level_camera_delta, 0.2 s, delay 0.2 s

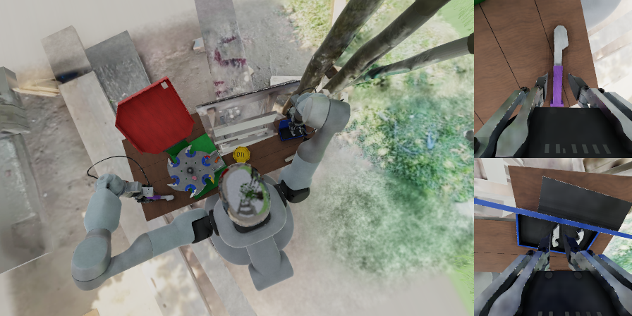R 332 1171 384, 4 99 -10, 90 0 44, 23. L -450 1161 -3, 28 95 -16, 2 -17 -98, 38. Camera 1626, 0 98 18, 100 0 0

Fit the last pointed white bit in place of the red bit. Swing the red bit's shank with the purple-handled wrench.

R500506500500500500499 L504511498500500500495
